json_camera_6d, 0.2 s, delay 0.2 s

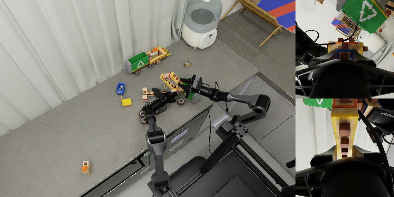R 206 -101 1300, -93 -31 21, -37 84 -40, 31. L 167 -36 1357, 77 -53 36, -53 -19 83, 31. Camera 1302, 0 -52 -85
{"right": {"position": [0.206, -0.101, 1.300], "rotation": [0.055, 0.446, 0.893, -0.374, 0.839, -0.395], "gripper": 0.031}, "left": {"position": [0.167, -0.036, 1.357], "rotation": [0.368, 0.825, 0.428, -0.527, -0.195, 0.827], "gripper": 0.031}}

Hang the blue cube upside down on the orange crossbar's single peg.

{"right": {"position": [0.206, -0.101, 1.300], "rotation": [0.055, 0.446, 0.893, -0.375, 0.839, -0.395], "gripper": 0.000}, "left": {"position": [0.171, -0.033, 1.356], "rotation": [0.362, 0.827, 0.429, -0.531, -0.196, 0.825], "gripper": 0.000}}
